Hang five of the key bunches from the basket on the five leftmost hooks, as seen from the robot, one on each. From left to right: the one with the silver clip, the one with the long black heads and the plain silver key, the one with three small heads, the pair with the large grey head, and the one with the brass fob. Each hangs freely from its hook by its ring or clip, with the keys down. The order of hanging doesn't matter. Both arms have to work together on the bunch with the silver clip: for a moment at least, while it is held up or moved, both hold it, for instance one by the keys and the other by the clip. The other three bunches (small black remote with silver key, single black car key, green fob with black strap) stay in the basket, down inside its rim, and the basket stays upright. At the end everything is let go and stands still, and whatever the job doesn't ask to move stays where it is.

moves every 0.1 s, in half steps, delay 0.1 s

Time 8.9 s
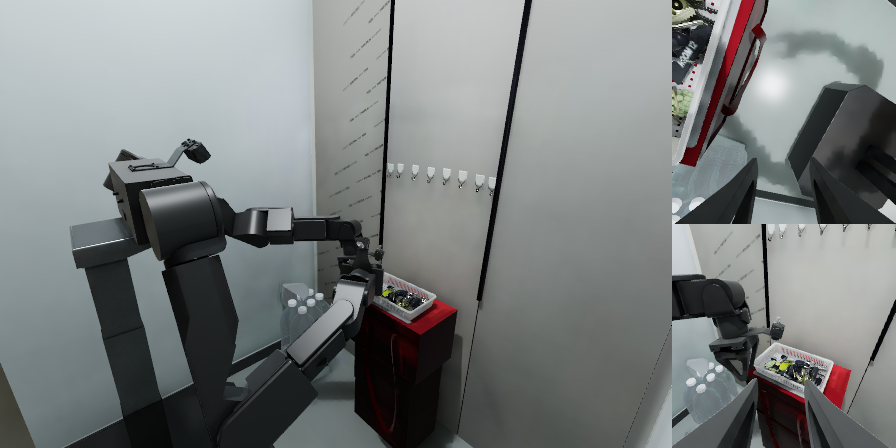C520 R529601448531510595595500469035e470625347 L522642493509596475459481411040e440593517

B520497500
B520497500
B520496500
B520496500
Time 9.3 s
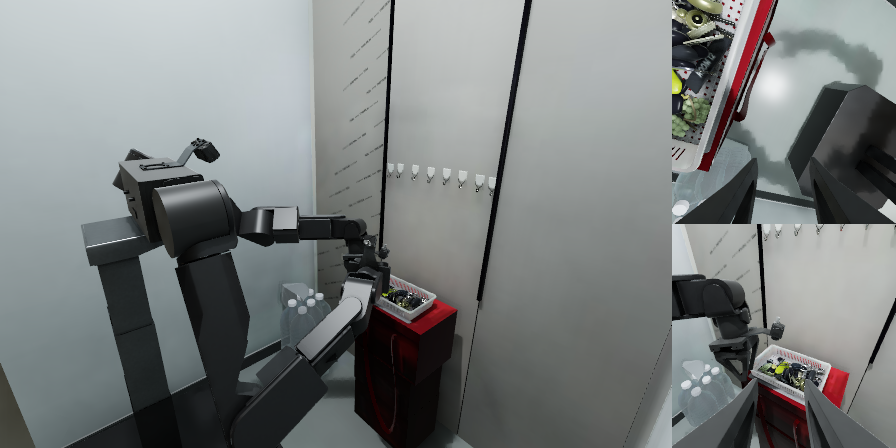C520 R533601451531510595595500469035e474625350 L526642495509596475459481411040e444593520

B520496500
B520496500
B520497500
B520497500
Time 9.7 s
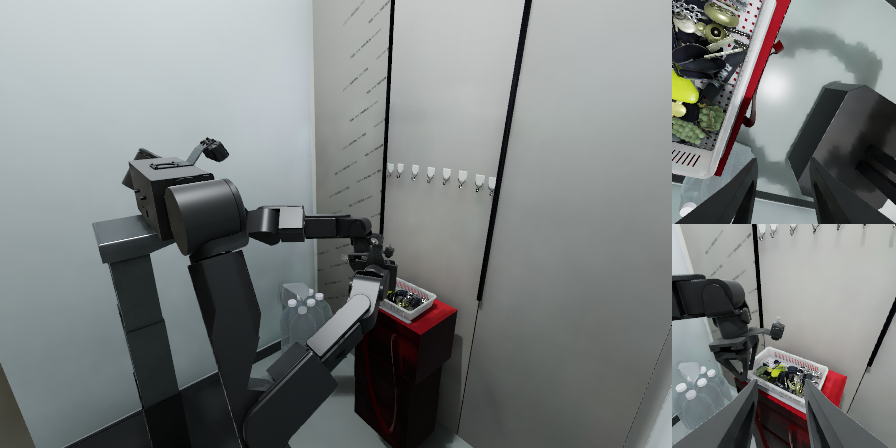C520 R538601454531510595595500469035e478625352 L531642498509596475459481411040e448593522

B520497500
B520497500
B520496500
B520496500
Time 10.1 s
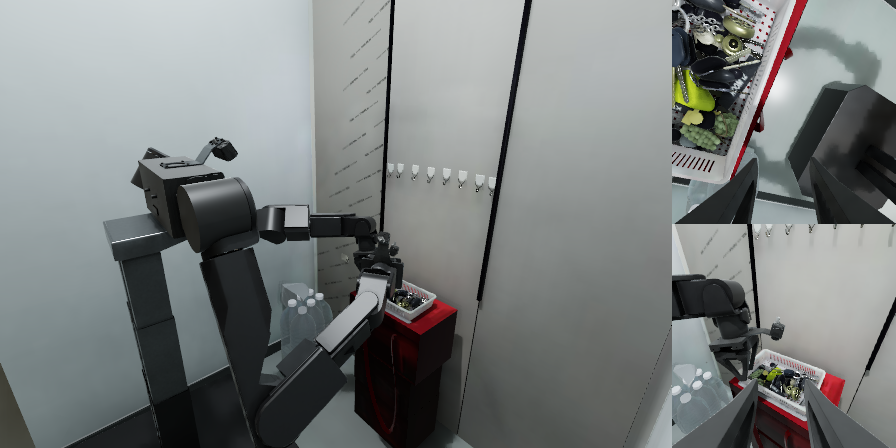C520 R542601456531510595595500469035e482625355 L535642501509596475459481411040e453593525

B520496500
B520496500
B520497500
B520497500
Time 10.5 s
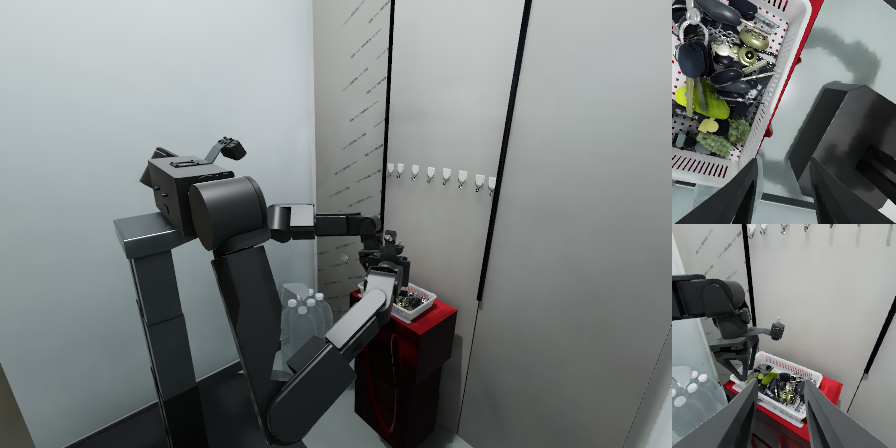C520 R546601459531510595595500469035e487625357 L539642503509596475459481411040e457593527

B520497500
B520497500
B520496500
B520496500
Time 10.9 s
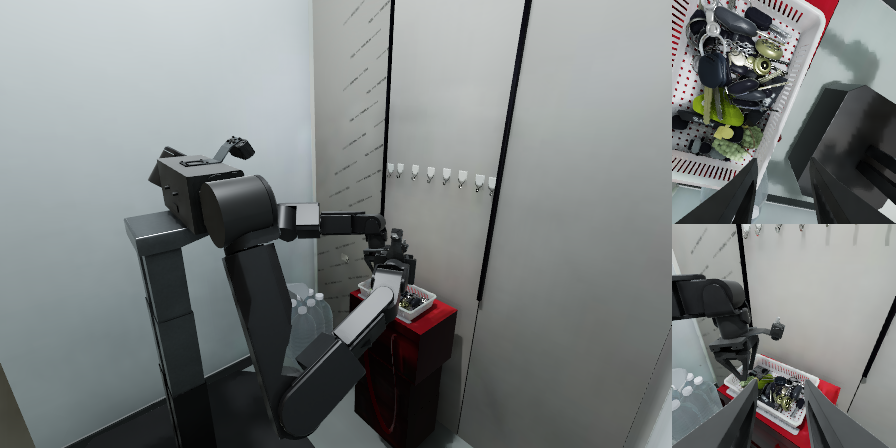C520 R550601461531510595595500469035e491625360 L543642506509596475459481411040e461593530

B520496500
B520496500
B520497500
B520497500
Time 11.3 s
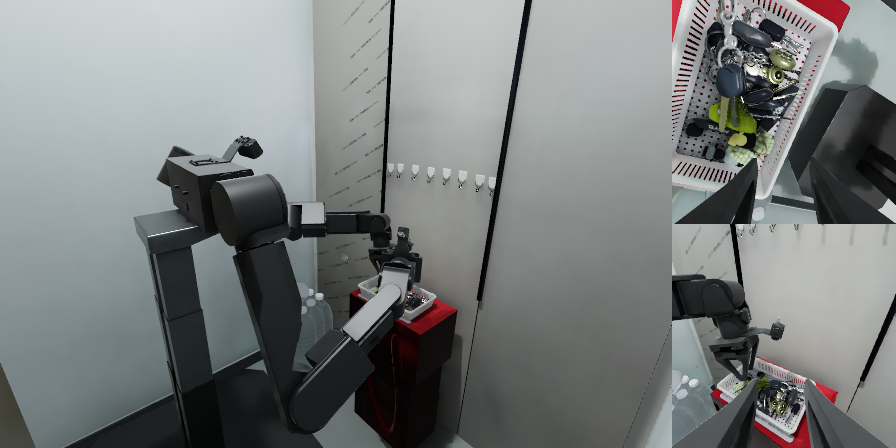C520 R555601464531510595595500469035e495625362 L548642508509596475459481411040e465593532

B520497500
B520497500
B520496500
B520496500
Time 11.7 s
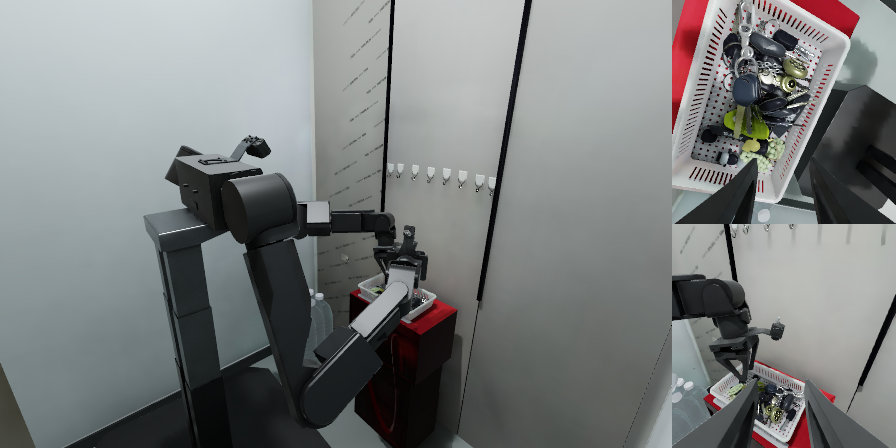C520 R558601466531510595595500469035e499625365 L551642511509596475459481411040e469593535

B520496500
B520496500
B520497500
B520497500
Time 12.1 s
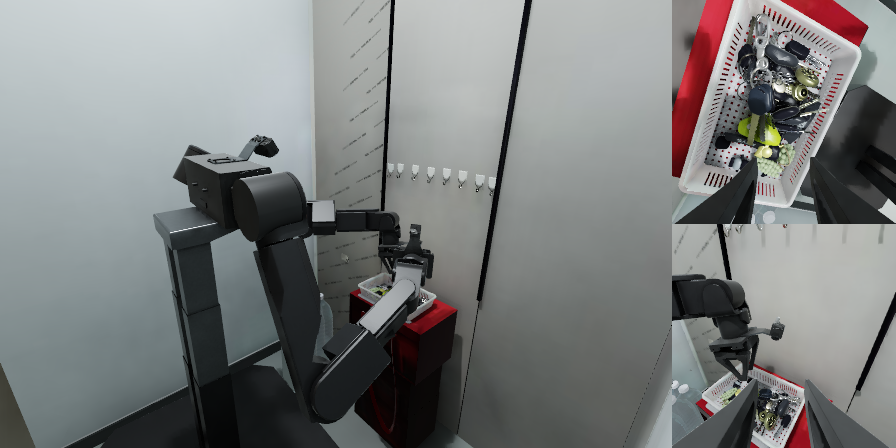C520 R563601469531510595595500469035e504625367 L556642513509596475459481411040e474593538

B520497500
B520496500
B520496500
B515497500
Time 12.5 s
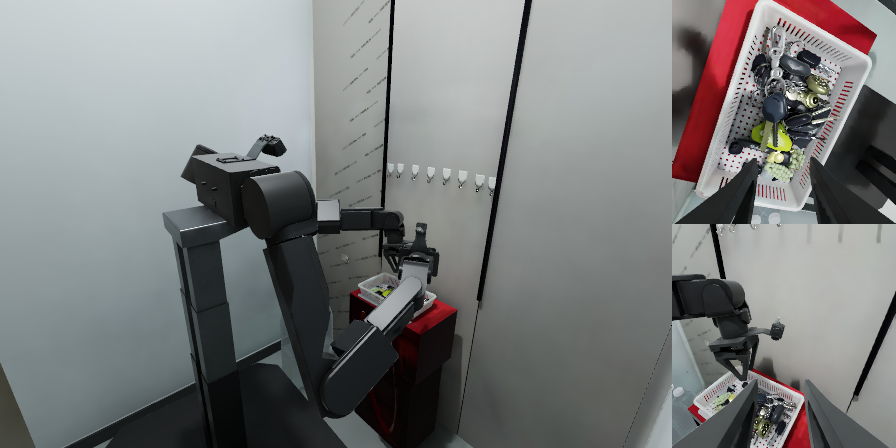C520 R567601472531510595595500469035e508625370 L560642516509596475459481411040e478593540

B510498500
B506498500
hold
hold
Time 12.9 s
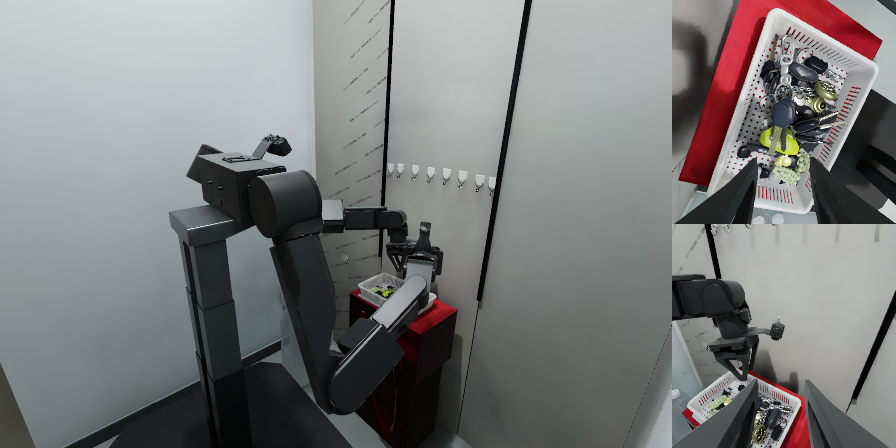C520 R569601473531510595595500469035e510625371 L562642517509596475459481411040e480593541

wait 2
L501518496
L503534492
L501548488
L502550484e516488489
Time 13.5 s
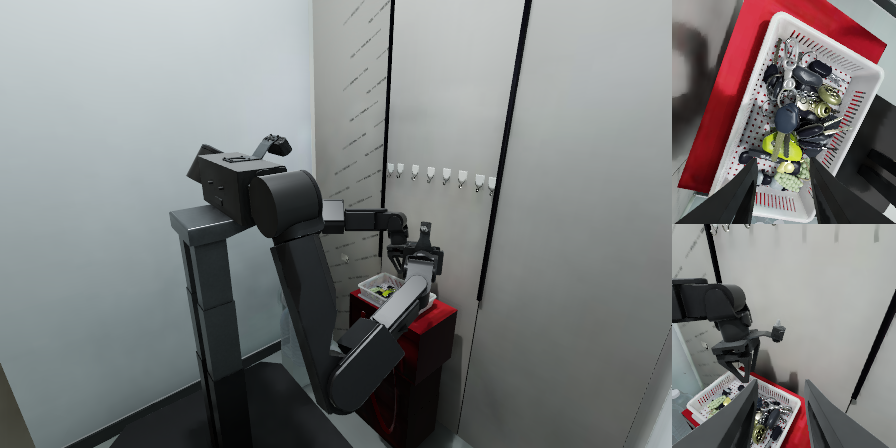C520 R569601473531510595595500469035e510625371 L564645517510596475459481411040e481593540

L501552483e517486491
L498550496506502505500
L504536498
L506532492
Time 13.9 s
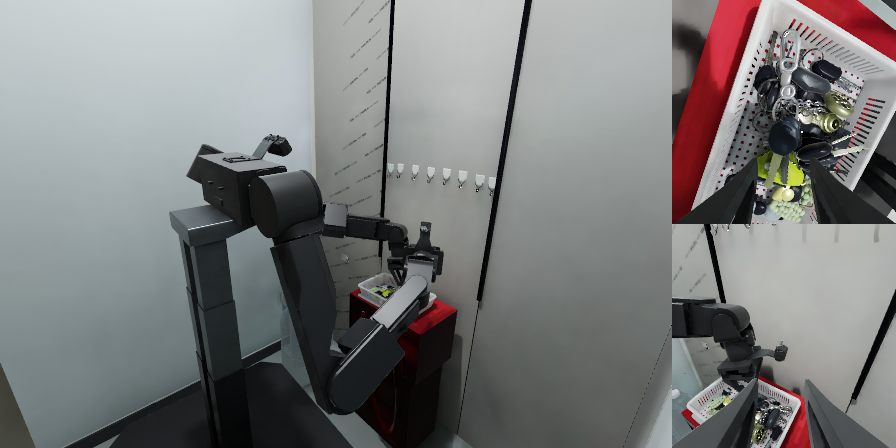C520 R569601473531510595595500469035e510625371 L564655514509596474459480411040e484592538

L503526492
L501522496
L501518498
L501520496
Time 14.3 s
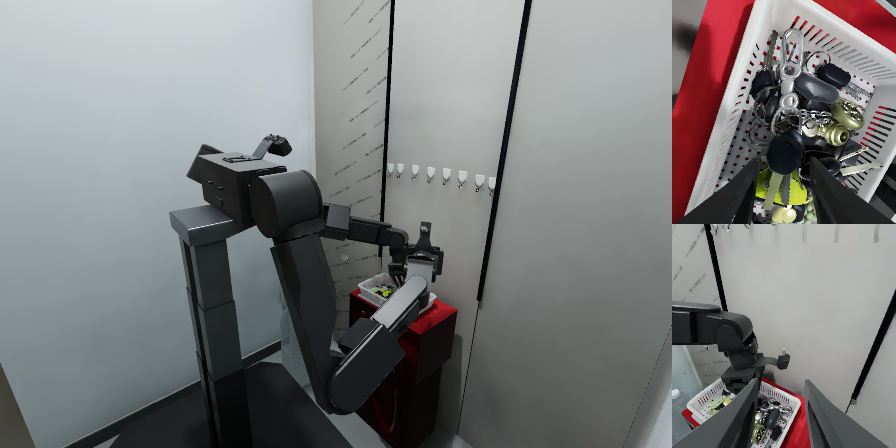C520 R569601473531510595595500469035e510625371 L564660513509596474459480411040e486592535

L502518494
L502516494e512488491
L500510497e510488497
L499504504
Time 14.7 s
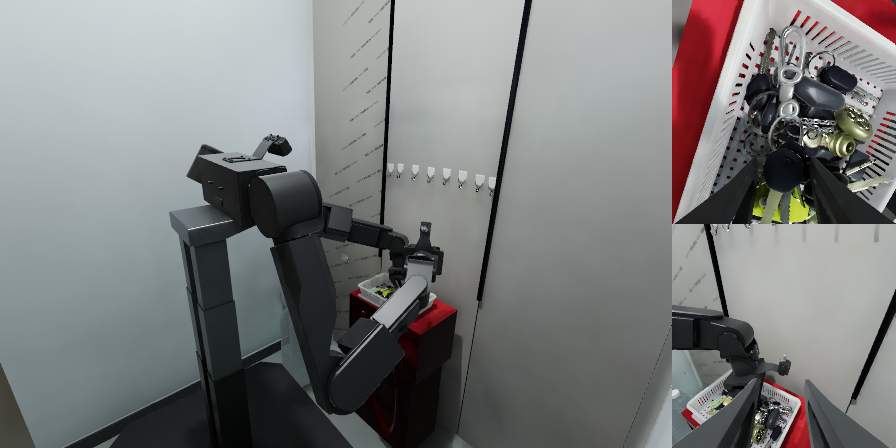C520 R569601473531510595595500469035e510625371 L564663512508596475459480411040e487591534

L500500503501500498460
L502500501500500500460
L501500498500500500469
L502500501500500500469
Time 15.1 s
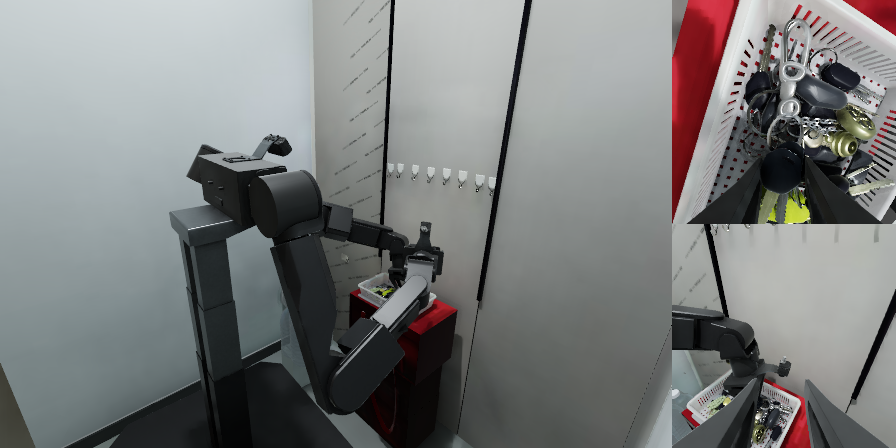C520 R569601473531510595595500469035e510625371 L564663512508596475459481411032e488590534

L502500501500500500469
L500492503
L500486503
L503474500
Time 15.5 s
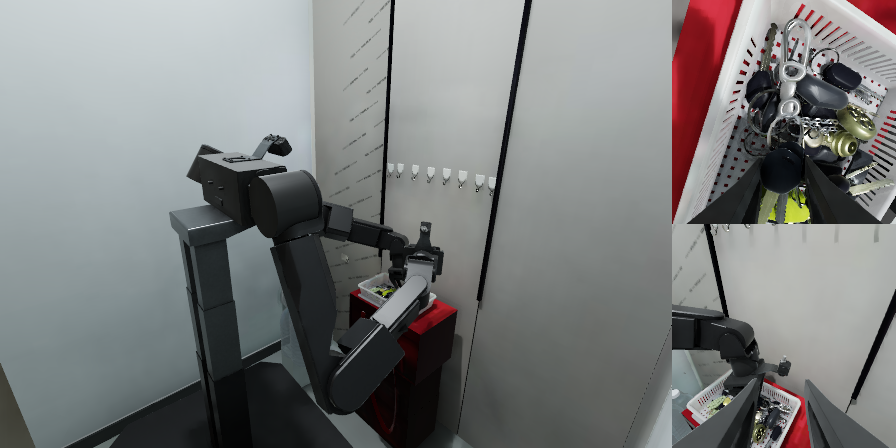C520 R569601473531510595595500469035e510625371 L564663512507597476460480411032e487590534

L503462502
L506444499
L510430497499504494490
L511422496499504492490
